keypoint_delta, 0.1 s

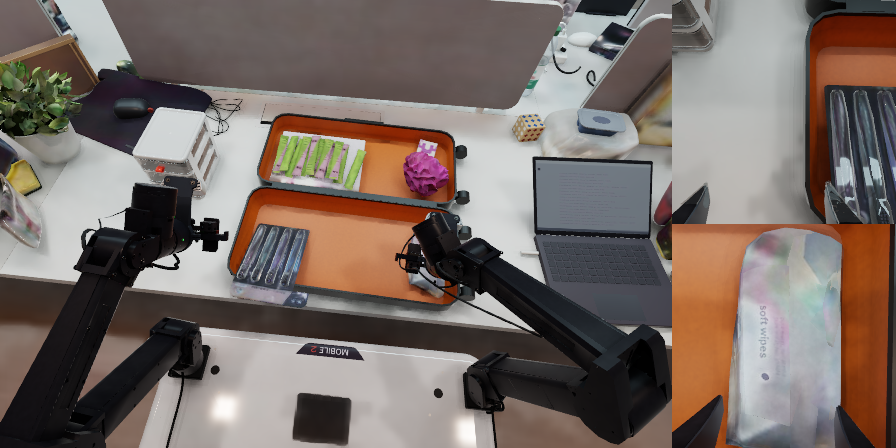R 230 759 369, 10 87 48, 99 -2 -17, 58. L -263 651 385, 7 77 63, 99 0 -10, 53. Camera 842, 2 85 52, 100 -2 0

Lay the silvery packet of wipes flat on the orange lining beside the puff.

R502536519508492512499494509 L500500500504500500495500501
